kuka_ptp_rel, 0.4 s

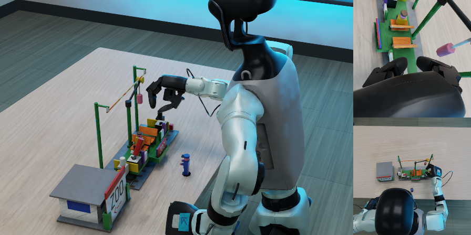R joints -18 -28 7 -8 -32 24 1, 334 -146 118, 32 57 -75, 94 -7 34, 15, tips -10 71 124, -9 94 123, -47 42 56. L joints 39 76 -27 -9 -4 -32 39, 62 184 60, -6 -82 -57, 100 -7 0, 30, tips 11 60 126, 12 98 130, 46 40 54. Camera -291 1056 861, 37 -79 -50, -91 -42 0

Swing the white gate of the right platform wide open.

R: PTP_REL {A1 -1.48, A2 -8.06, A3 5.81, A4 3.22, A5 -4.74, A6 -11.26, A7 1.32}
R: GRIP(0.0)
R: SET_thumb({thumb_x 1.3, thumb_y 8.4, thumb_z -3.0})
R: SET_index({index_x 2.1, index_y -7.2, index_z -2.9})
L: GRIP(36.0)
